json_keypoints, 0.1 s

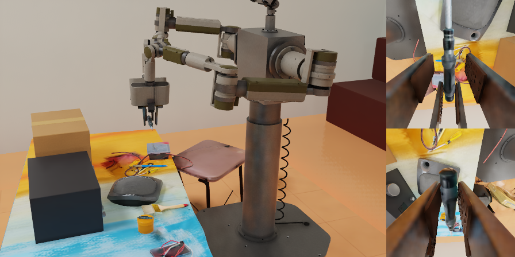R 501 -83 284, 5 20 -98, -98 18 -1, 19. L 510 -33 285, -2 -17 -98, 99 -16 1, 39. Camera 946 1677 894, -32 -88 -34, -94 34 0
{"right": {"points": [495.0, -107.2, 401.8, 519.9, -86.5, 284.7, 481.7, -79.5, 284.2]}, "left": {"points": [512.3, -12.1, 403.1, 538.8, -37.8, 285.1, 480.4, -28.2, 284.8]}}

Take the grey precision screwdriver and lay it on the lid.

{"right": {"points": [495.0, -107.2, 401.8, 510.6, -84.8, 284.6, 491.0, -81.2, 284.3]}, "left": {"points": [512.5, -5.3, 409.4, 539.4, -31.2, 291.5, 480.0, -21.2, 291.1]}}
